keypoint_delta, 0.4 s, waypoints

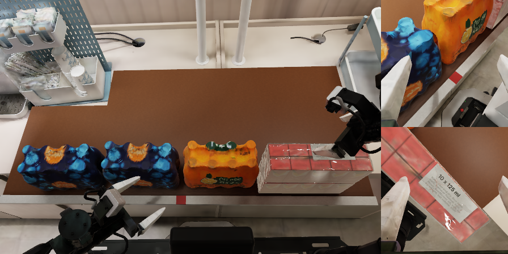R 294 608 296, -27 90 35, 69 -7 72, 97. L -146 673 178, 71 33 62, 66 1 -75, 98. Camera 908, -5 88 47, 100 6 0

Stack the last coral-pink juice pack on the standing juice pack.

R510472501519489608600502458 L500500500503500497497500504
